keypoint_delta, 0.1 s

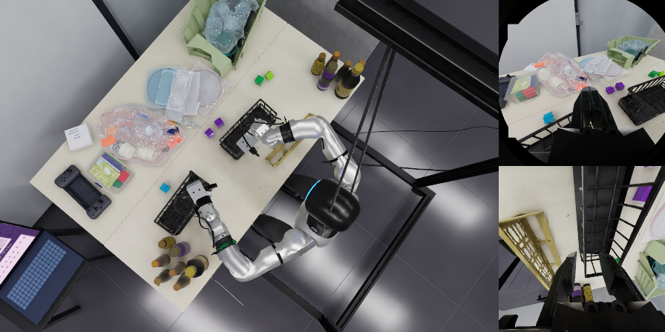R 29 1283 333, -2 98 20, -70 -16 70, 33. L -203 1214 168, -42 25 87, 90 0 44, 0. Camera 1410, 0 99 16, 100 0 0

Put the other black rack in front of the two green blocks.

R494499496505499509498494514 L499494497495491501496491500
